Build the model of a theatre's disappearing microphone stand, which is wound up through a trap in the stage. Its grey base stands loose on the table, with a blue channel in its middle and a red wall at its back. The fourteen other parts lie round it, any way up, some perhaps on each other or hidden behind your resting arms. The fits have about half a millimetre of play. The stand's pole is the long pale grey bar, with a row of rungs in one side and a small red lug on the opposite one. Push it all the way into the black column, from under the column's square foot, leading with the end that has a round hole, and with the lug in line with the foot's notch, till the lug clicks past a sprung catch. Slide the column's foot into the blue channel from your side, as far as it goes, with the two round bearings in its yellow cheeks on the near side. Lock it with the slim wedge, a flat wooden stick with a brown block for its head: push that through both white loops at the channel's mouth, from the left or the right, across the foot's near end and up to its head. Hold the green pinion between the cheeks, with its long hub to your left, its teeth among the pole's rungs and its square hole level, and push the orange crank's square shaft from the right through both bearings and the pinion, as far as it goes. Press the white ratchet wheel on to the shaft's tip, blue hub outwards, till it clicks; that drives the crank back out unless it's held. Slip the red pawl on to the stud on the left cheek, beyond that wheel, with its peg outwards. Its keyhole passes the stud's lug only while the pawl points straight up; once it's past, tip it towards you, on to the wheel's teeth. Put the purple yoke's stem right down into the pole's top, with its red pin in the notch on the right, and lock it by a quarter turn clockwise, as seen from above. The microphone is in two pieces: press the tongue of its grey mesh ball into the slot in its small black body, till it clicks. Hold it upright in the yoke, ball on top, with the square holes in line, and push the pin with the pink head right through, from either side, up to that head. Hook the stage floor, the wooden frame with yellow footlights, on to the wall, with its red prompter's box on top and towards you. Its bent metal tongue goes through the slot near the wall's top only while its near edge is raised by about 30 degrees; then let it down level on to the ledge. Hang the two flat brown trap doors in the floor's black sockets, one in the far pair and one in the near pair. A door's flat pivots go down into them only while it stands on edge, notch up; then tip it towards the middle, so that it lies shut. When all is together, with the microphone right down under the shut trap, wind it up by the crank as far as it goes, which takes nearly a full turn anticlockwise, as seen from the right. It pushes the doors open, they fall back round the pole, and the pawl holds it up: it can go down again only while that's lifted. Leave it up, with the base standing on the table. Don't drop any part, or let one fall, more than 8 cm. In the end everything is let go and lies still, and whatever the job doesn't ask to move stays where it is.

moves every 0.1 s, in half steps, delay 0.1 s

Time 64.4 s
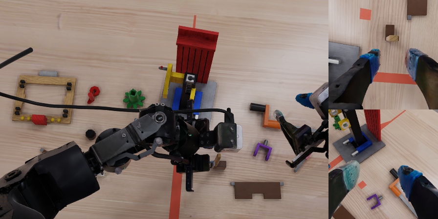C571 R552674315450554567580500560043e589631229 L524708297549587498497499400027e452654272

L512524499e510490517
L508520501
L508516499
L510514499
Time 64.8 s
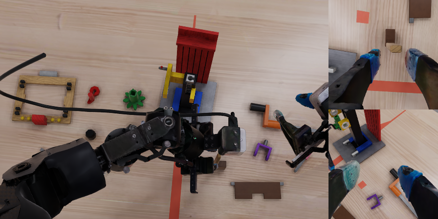C571 R552674315450554567580500560043e589631229 L526712297549587497496499400027e454654274

L508514499
L510514499
L508514499
L506508499502502500473
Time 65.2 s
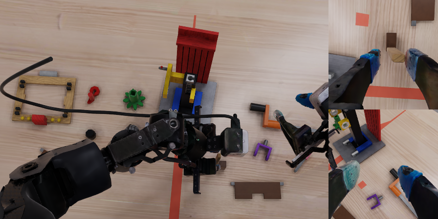C571 R552674315450554567580500560043e589631229 L527715297549587497497499400027e456654274

L502502498502502500473
L502500498500502500486
L502502498500500502490
L502500498500500500490
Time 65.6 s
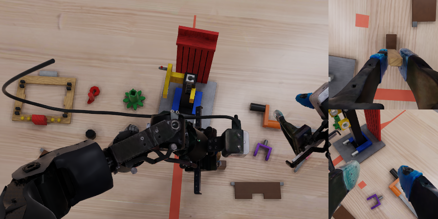C571 R552674315450554567580500560043e589631229 L527715298549587498496500400011e457654274

L504500498500502500490
hold
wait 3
R494502499494504503500 L500490500
R486506497488506505500 L500482500
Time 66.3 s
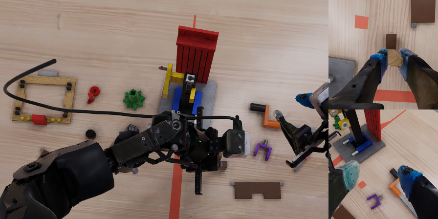C571 R552675315450555567580501559043e589631229 L527715297549587497495500400011e456654274

R469510495479510510500 L498464504501498492490
R455512493469514515500 L493454511501496486490
R445514490464516518500 L484452516503492472490
R438514488460518518500 L480454518504488461490
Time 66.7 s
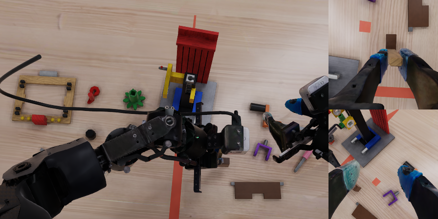C571 R546678313452564559585519549043e587635231 L528706299559581500497502400011e451653273

R436514488458518520500 L470462517503486453490
R437512490460518520500 L468464519503488449490e434484481
R443512492462518518500 L464468520503486449490e444482484
R447510491466516518500 L464472522503486449490
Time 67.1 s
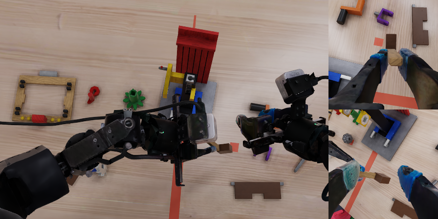C571 R535682311450574545587542527043e582642236 L523697303584554507506504400011e440652269

R461508494475510513500e465536514 L464474524503486449490
R473506495483506510500e469532507 L462478522501486452490
R490502501493506507500 L464476522501486454490
R500504498496504500500 L468478521502486456490
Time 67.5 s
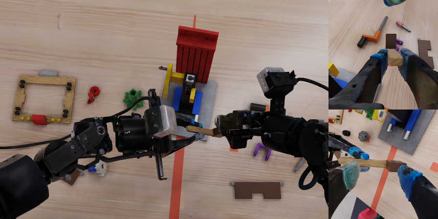C571 R528683311446575539584551518043e577647239 L517690307597519516516502401011e436651266

R502504498 L476486517501490468490
R502502496 L485492512500494480490e507500509
R500500496e487512493 L493496507501496490490e503496510
R500502496e487512495
